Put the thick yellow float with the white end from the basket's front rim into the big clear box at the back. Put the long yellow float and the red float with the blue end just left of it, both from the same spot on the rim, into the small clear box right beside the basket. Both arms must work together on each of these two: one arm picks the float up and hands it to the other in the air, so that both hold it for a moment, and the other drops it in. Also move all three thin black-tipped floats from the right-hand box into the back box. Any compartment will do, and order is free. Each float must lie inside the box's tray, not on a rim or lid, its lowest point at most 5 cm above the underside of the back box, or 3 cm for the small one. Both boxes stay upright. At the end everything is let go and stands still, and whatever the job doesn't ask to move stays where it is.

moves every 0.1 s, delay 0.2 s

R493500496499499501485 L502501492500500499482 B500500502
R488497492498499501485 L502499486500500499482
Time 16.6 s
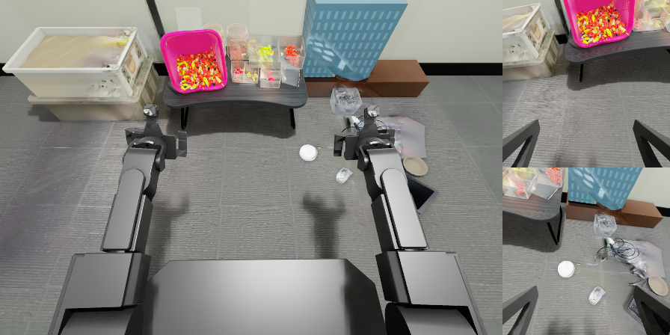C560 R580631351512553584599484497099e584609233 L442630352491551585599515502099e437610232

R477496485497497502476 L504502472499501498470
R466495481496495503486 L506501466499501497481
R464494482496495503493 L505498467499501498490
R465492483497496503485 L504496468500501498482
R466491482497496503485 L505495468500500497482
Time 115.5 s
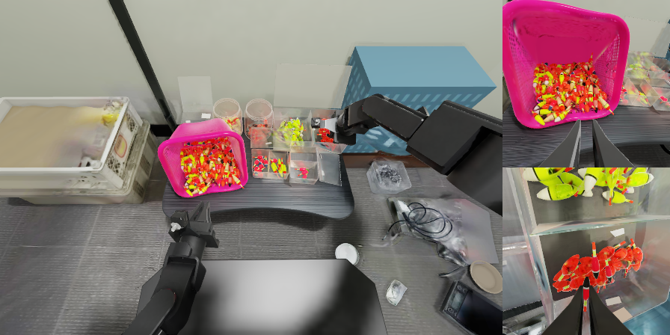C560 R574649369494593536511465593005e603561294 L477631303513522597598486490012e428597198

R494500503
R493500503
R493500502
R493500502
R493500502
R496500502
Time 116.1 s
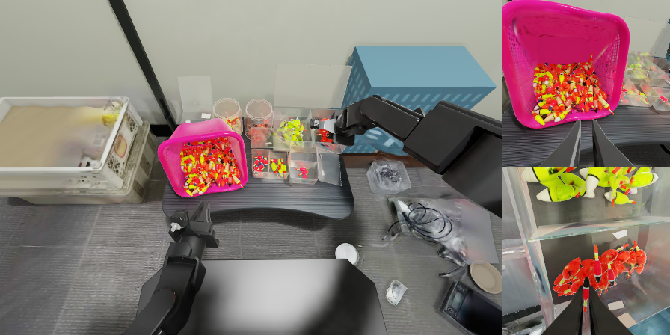C560 R574650369494593535511465593005e601561295 L477631303513522597598486490012e428597198

hold
hold
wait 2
R500499501501500500514
R500499501501500500506
hold
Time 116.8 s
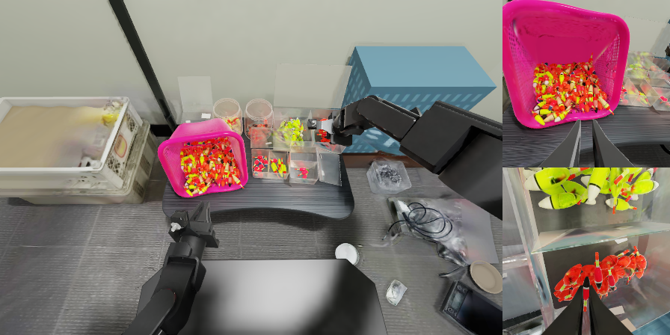C560 R573650369494593536511465593006e600561295 L477631303513522597598486490012e428597198

hold
hold
hold
hold
R500494497
R500488496
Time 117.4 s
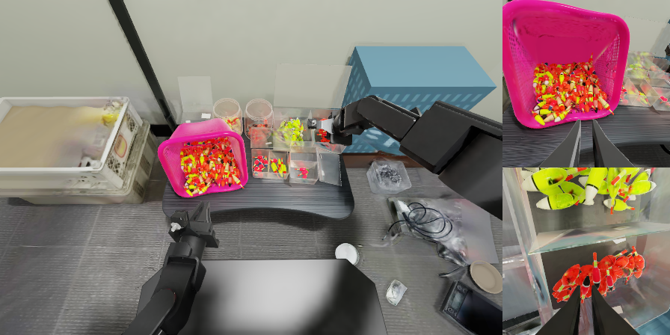C560 R572650370494593536511465593011e601561295 L477631303513522597598486490012e428597198

R501474493500501502500
R505464490500503502500
R502463489502506505515
R495469487502508507515
R494482487501507506509
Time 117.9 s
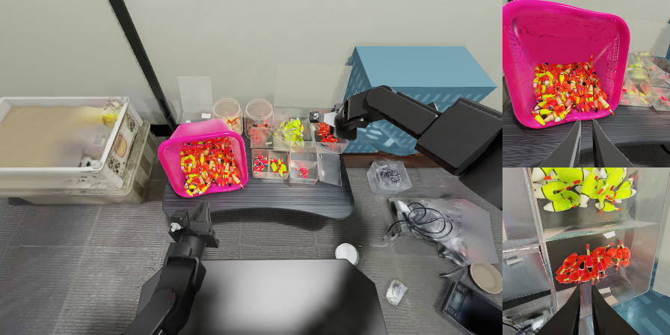C560 R572641368496593536511465593011e607560292 L477631303513522597598486490012e428597198

R495488491501505505500
R500494495501504503500
R504498497
R506501497
R506501498
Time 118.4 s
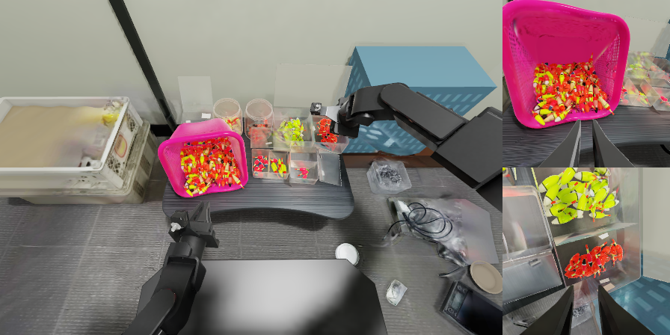C560 R569632364493592539523464590024e613562286 L477631303513522597598486490012e428597198

R506501498
R506501498
R505501498
R502501499
R500500500
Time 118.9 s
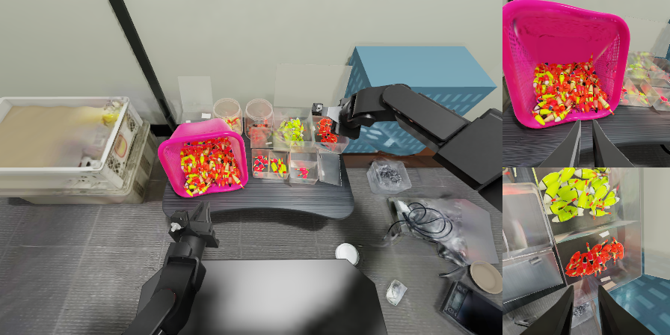C560 R570632363493592539524464590024e614562285 L477631303513522597598486490012e428597198

hold
hold
hold
hold
hold
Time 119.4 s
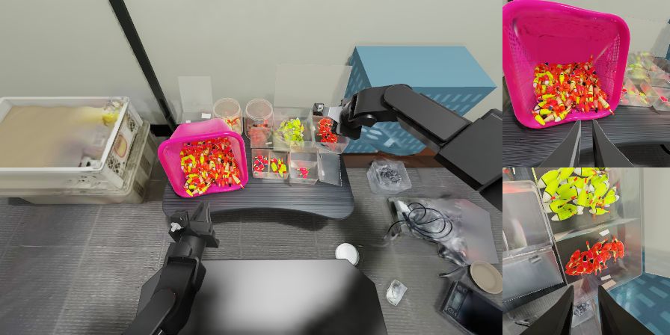C560 R570632363493592539524464590024e614562285 L477631303513522597598486490012e428597198

hold
hold
hold
hold
hold
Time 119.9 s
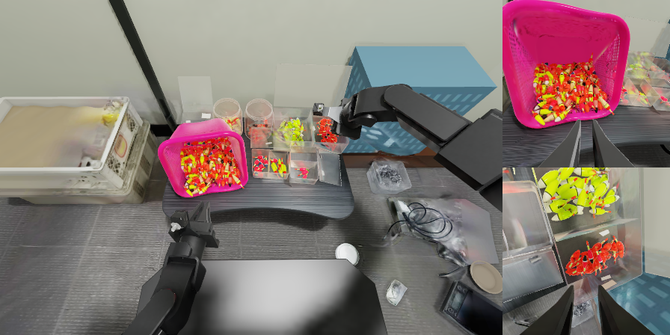C560 R570632363493592539524464590024e614562285 L477631303513522597598486490012e428597198

hold
hold
hold
hold
hold
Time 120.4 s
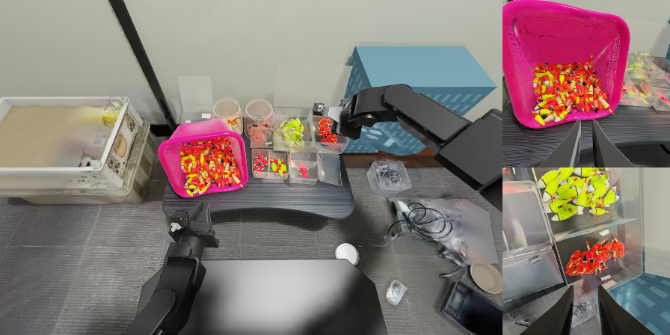C560 R570632363493592539524464590024e614562285 L477631303513522597598486490012e428597198

done
